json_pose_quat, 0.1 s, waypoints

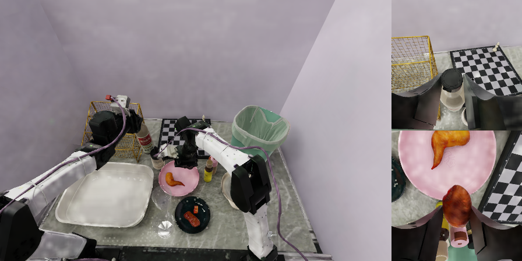R 351 -31 130, 5 33 -94, 96 26 14, 42. L 456 194 299, 98 -18 -9, -17 -98 4, 32. Camera -99 -64 803, 70 0 -71, 3 -100 2
{"right": {"position": [0.351, -0.031, 0.130], "rotation": [0.081, -0.591, -0.788, -0.149], "gripper": 0.042}, "left": {"position": [0.456, 0.194, 0.299], "rotation": [0.072, 0.738, -0.053, 0.669], "gripper": 0.032}}

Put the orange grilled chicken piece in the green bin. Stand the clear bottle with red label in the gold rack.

{"right": {"position": [0.357, -0.034, 0.166], "rotation": [0.057, -0.602, -0.776, -0.179], "gripper": 0.000}, "left": {"position": [0.454, 0.200, 0.341], "rotation": [0.080, 0.700, -0.036, 0.709], "gripper": 0.000}}
